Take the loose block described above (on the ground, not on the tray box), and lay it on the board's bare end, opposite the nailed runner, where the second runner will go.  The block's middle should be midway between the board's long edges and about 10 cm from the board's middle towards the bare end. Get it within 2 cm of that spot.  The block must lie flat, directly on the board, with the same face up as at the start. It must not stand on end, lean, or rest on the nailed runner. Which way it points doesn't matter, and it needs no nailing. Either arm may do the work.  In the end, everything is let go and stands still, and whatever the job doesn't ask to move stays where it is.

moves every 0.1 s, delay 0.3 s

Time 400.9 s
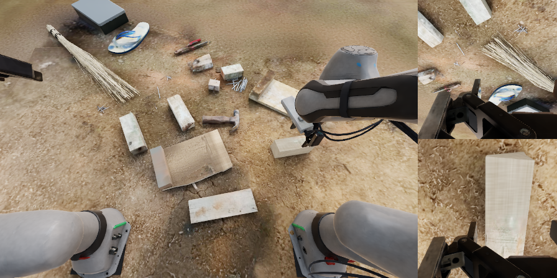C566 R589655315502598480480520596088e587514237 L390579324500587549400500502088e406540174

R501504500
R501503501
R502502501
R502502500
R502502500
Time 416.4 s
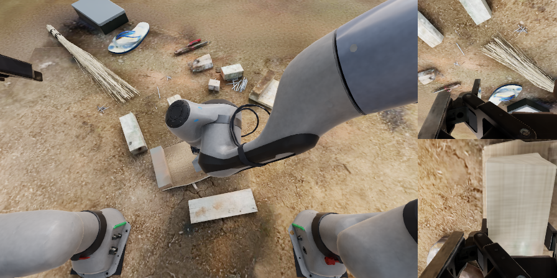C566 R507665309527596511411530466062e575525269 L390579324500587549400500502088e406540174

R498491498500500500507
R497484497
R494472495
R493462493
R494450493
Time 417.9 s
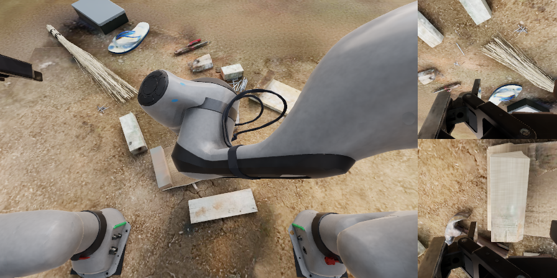C566 R501640308527595513411530466088e577518253 L390579324500587549400500502088e406540174

R505498498
R503497499
R502497499
R501498500
hold
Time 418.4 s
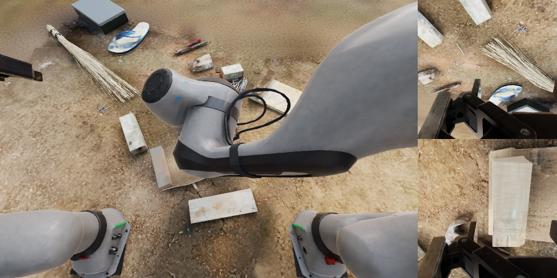C566 R503641307527596511411529466088e577518253 L390579324500587549400500502088e406540174

hold
hold
R498501500
R498501500
R498501500
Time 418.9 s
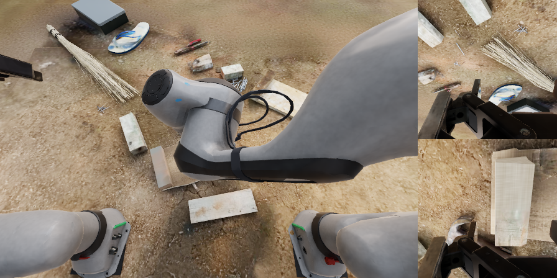C566 R503640307528595512411530466088e578517251 L390579324500587549400500502088e406540174

R498501500
R498501500
R498501500
R498501500
hold
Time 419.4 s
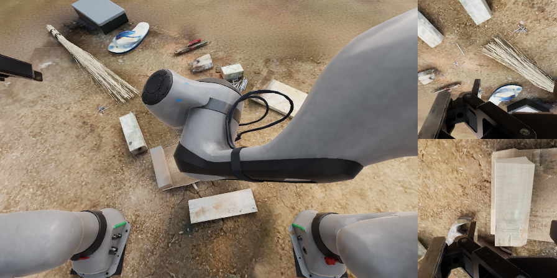C566 R503640307528595512411530466088e578517251 L390579324500587549400500502088e406540174

hold
hold
hold
hold
hold
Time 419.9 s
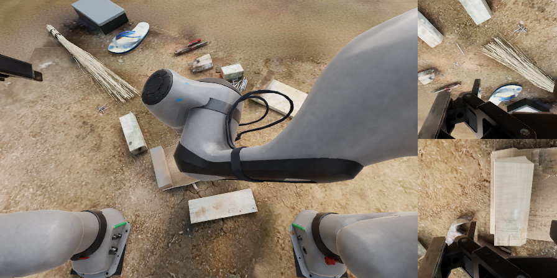C566 R503640307527595512411530466088e578517251 L390579324500587549400500502088e406540174

done
